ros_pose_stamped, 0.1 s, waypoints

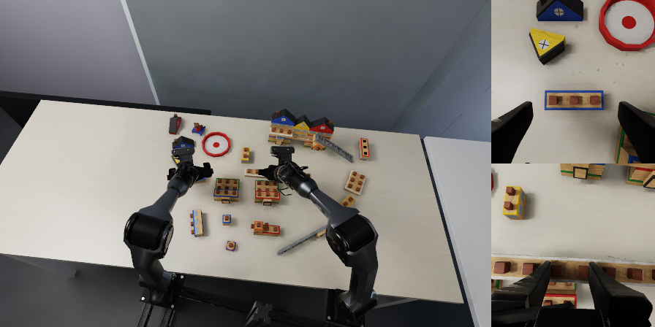R 417 -51 117, 51 5 -86, 4 -100 -3, 45. L 392 279 91, 48 14 -87, 29 -96 0, 97. Camera -120 43 1056, 51 3 -86, 10 -99 3
right_pose: {position: {x: 0.4173, y: -0.0511, z: 0.1172}, orientation: {x: -0.964, y: -0.014, z: -0.264, w: 0.021}}
right_gripper: {position: 0.0452}
left_pose: {position: {x: 0.3920, y: 0.2787, z: 0.0909}, orientation: {x: -0.956, y: -0.142, z: -0.254, w: 0.035}}
left_gripper: {position: 0.0973}

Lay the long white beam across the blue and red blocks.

right_pose: {position: {x: 0.3801, y: 0.0154, z: 0.1372}, orientation: {x: -0.963, y: -0.021, z: -0.267, w: 0.029}}
right_gripper: {position: 0.0342}
left_pose: {position: {x: 0.3925, y: 0.2782, z: 0.0917}, orientation: {x: -0.955, y: -0.144, z: -0.258, w: 0.034}}
left_gripper: {position: 0.0974}
